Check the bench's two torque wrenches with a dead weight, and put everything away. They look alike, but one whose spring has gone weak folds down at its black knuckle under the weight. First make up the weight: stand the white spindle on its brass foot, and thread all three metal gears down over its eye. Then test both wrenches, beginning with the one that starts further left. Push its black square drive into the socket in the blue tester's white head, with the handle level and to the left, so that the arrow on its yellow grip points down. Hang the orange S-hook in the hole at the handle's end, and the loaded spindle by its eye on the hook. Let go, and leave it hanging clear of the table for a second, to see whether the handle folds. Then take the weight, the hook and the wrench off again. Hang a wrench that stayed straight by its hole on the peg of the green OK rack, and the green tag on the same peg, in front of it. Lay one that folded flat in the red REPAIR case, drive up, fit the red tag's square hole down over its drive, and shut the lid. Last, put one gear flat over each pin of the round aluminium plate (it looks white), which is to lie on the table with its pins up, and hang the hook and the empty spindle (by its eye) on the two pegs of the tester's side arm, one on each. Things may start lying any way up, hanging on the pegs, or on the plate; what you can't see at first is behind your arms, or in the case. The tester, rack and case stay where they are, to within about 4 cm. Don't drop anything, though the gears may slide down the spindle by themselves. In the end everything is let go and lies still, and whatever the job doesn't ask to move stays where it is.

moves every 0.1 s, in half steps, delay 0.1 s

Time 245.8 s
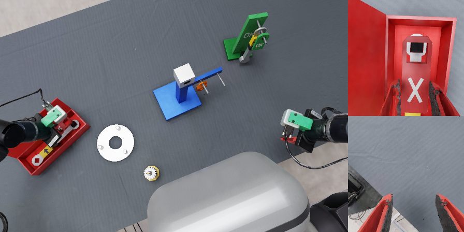C577 R581677277465593515539500592040 L399708282513597522574505433027

L502520501498502499490
L501514503
L503506503
L504502502
hold
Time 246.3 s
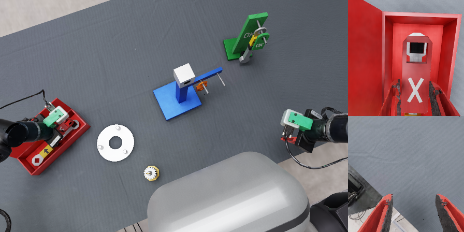C577 R581677277465593515539500592040 L399710282513597521574505432027

hold
L505506504
L509510506
L507510503
L504504502
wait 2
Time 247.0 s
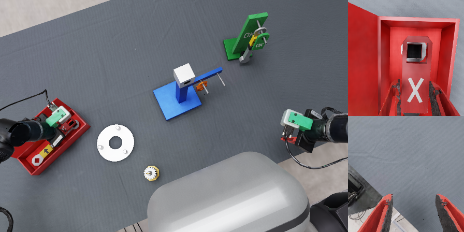C577 R581677277465593515539500592040 L400712283514597521573504432027

hold
L497504501
L495508502
L496512500
L497514501
L500518500
L500520500
L502514501
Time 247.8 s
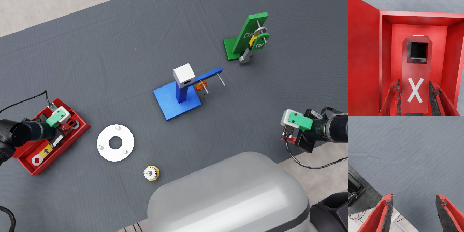C577 R581677277465593515539500592040 L399714283513597521574505433027

L502512496
L502512494
L502512494
L502512494
L502512494
L502512494
L502512494
L502492496
L498472499500498500490
L497468501
L497470503
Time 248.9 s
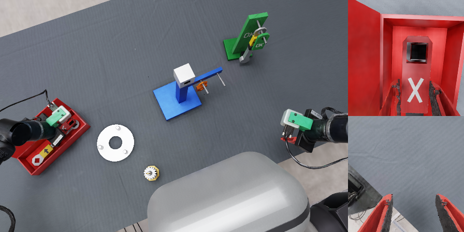C577 R581677277465593515539500592040 L399712284513597522574505432028

L495480496
L498482495
L496482494
L495482491
L494482489503500499490
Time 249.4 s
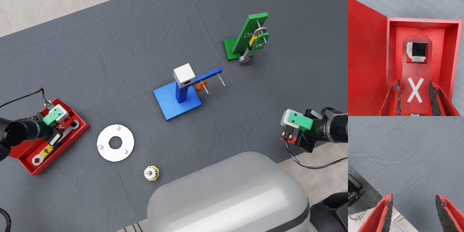C577 R581677277465593515539500592040 L398709284513597522574506433028

L493480486503500497490
L492484488
L494488498
L499492502
L501492503
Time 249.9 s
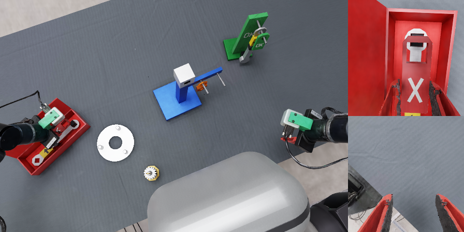C577 R581677277465593515539500592040 L397708281514596523574505433028

L501492503
L501492503
L502494501
hold
hold
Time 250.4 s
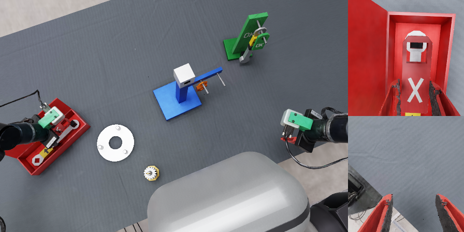C577 R581677277465593515539500592040 L397707281514596523574505433028

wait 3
L504504506
L508508512
L508512512499500502490
L509512510
L505520504
L499524502499500502490
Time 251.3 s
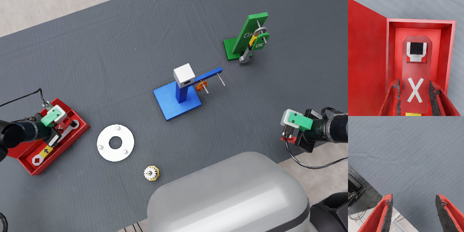C577 R581677277465593515539500592040 L399708283514596524573506432028

L498518499
L500510500
L499504502
L499504502
L499504502
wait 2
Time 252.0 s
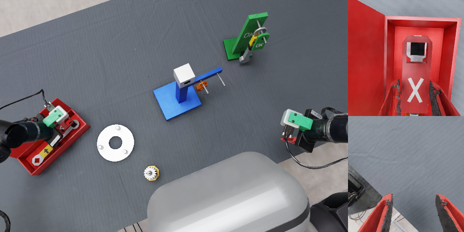C577 R581677277465593515539500592040 L399710283514596523573506432028

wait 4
L503508499
L504516500
L505520498
L503520499
L500520500
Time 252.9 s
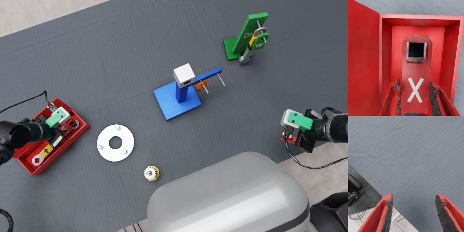C577 R581677277465593515539500592040 L399714283513596523573506432028

L500520500
L502512501
L500504500
hold
hold
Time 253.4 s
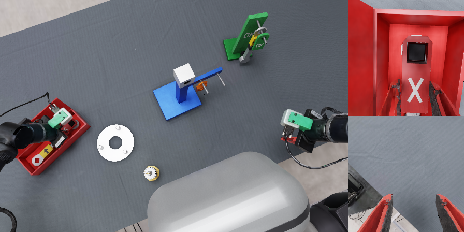C577 R581677277465593515539500592040 L399716283513596523574506433028

L500510500
L500520500
L501516498
L501506498
L500500500500502500514
L500500500500502500509
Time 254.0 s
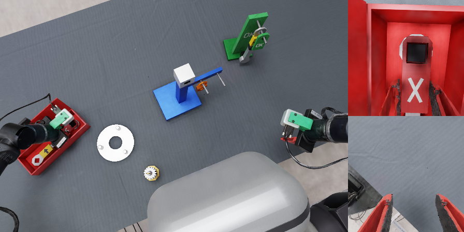C577 R581677277465593515539500592040 L399719283513596523573506432029

L500500500500500500507
hold
hold
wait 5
L497474492
L493446486
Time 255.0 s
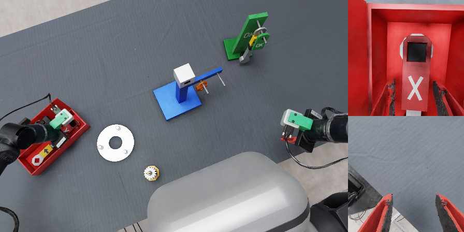C577 R581677277465593515539500592040 L400718283514596523573506432037

L485430483
L480432479
L482438486498488499470
L482440497496478498470
L479434513494462500484
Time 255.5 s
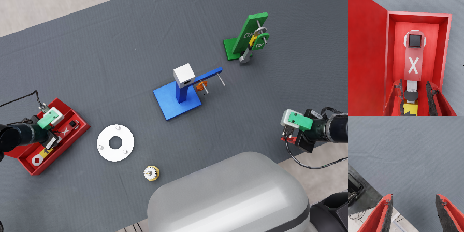C577 R581677277465593515539500592040 L397702281513596523578505438007

L478428523492450499500
L476426531494446500500
L476430533496444500500
L468444526496442500500
L463456522496442500500
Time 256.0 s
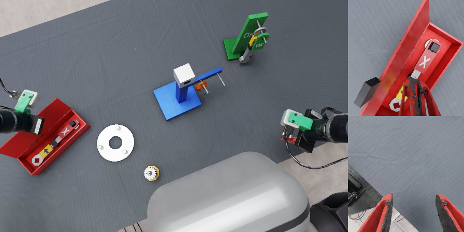C577 R581677277465593515539500592040 L390686286503598521599501484004

L453474513496442500500
L451484510496442500500
L448494505496442498500
L448496505498444499500
L456498502498454499500
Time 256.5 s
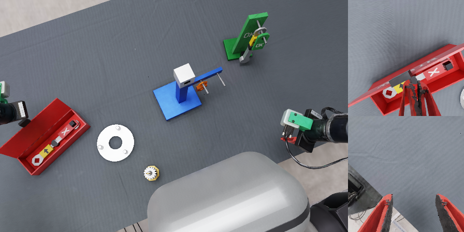C577 R581677277465593515539500592040 L378682288494598517593499537004

L465498501498464499500
L482498501497480501500
L493498501499494502500
hold
hold
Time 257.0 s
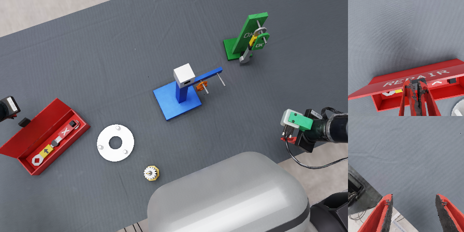C577 R581677277465593515539500592040 L374682288492599515586500551004

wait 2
L497518501
L496538505
L495552502
L497552503
L499536502
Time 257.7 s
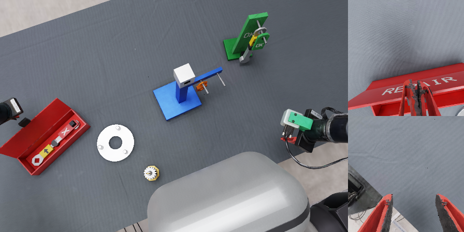C577 R581677277465593515539500592040 L372688289491599515585500552004

L503524499
L507512494502500501500
L511506489504500502500
L520496478506500502500
L524490469507500503500
